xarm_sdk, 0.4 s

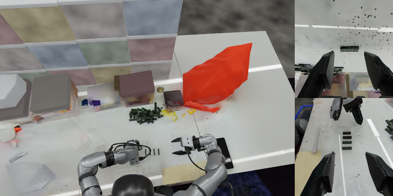R 250 -164 95, -2 88 -47, 100 2 -2, 49. L 301 52 19, 46 8 -88, -17 99 0, 49. Camera 57 -29 1046, 45 -2 -90, -5 -100 -1
right.set_servo_cartesian([250.2, -163.6, 94.8, -177.6, -61.8, 88.8])
right.set_gripper_position(522)
left.set_servo_cartesian([300.9, 51.9, 18.9, 179.9, 28.1, -170.4])
left.set_gripper_position(520)

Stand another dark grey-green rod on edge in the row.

right.set_servo_cartesian([250.2, -163.5, 94.7, -177.5, -61.8, 88.8])
right.set_gripper_position(536)
left.set_servo_cartesian([297.2, 52.0, 13.8, 179.3, 27.4, -170.9])
left.set_gripper_position(534)
